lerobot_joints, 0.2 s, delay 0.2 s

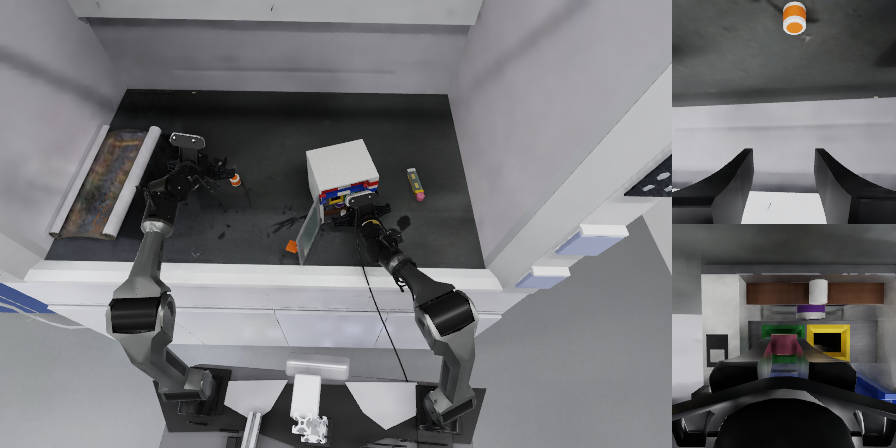R joints 28 112 -70 24 -15 -19, 506 -61 71, 87 32 -38, -35 94 0, 21. L joints 7 101 -92 -22 32 26, 522 309 202, 84 -11 -53, 12 99 0, 46. Camera -86 -37 940, 51 2 -86, 6 -100 1
{"right_j1.pos": 28.4, "right_j2.pos": 111.9, "right_j3.pos": -70.0, "right_j4.pos": 23.9, "right_j5.pos": -15.0, "right_j6.pos": -19.5, "right_grip.pos": 25, "left_j1.pos": 6.9, "left_j2.pos": 100.6, "left_j3.pos": -92.3, "left_j4.pos": -21.8, "left_j5.pos": 32.1, "left_j6.pos": 25.6, "left_grip.pos": 53}

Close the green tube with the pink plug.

{"right_j1.pos": 28.4, "right_j2.pos": 111.9, "right_j3.pos": -70.2, "right_j4.pos": 24.1, "right_j5.pos": -14.7, "right_j6.pos": -19.7, "right_grip.pos": 39, "left_j1.pos": 6.9, "left_j2.pos": 100.6, "left_j3.pos": -92.3, "left_j4.pos": -21.8, "left_j5.pos": 32.1, "left_j6.pos": 25.6, "left_grip.pos": 54}
